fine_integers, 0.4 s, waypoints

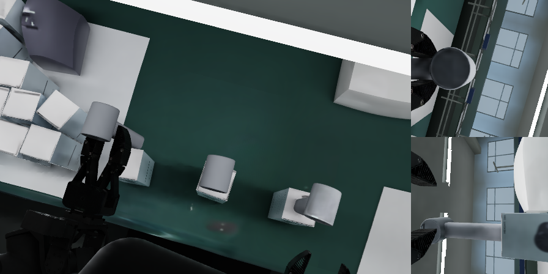R 134 -222 279, 97 -10 21, 10 99 0, 63. L 259 222 305, 100 2 2, 2 -96 27, 31. Camera 159 12 964, 20 6 -98, 27 -96 0
13433,-22205,27945,709,13613,-839,6252,25871,22245,30489,20610,3105,21035,3096

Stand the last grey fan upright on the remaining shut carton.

13429,-22196,27937,720,13618,-839,6355,24021,22041,30933,20967,2750,21680,0
